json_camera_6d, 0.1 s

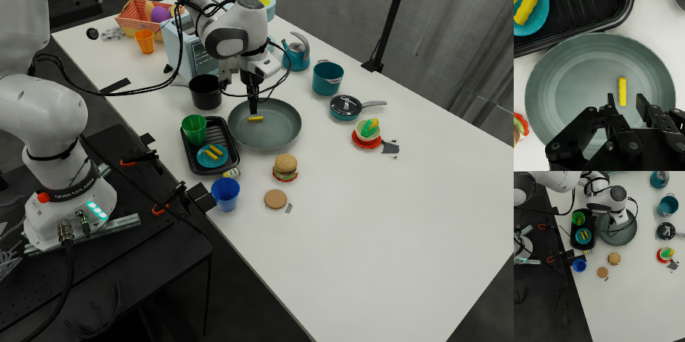R -12 -214 1084, 1 60 80, -4 -80 60, 34. Camera 791, 0 -62 -78
{"arm": {"position": [-0.012, -0.214, 1.084], "rotation": [-0.999, 0.040, -0.015, -0.041, -0.799, 0.600], "gripper": 0.034}}

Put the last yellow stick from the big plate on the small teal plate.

{"arm": {"position": [-0.007, -0.217, 1.086], "rotation": [-0.996, 0.070, -0.063, -0.094, -0.785, 0.612], "gripper": 0.034}}
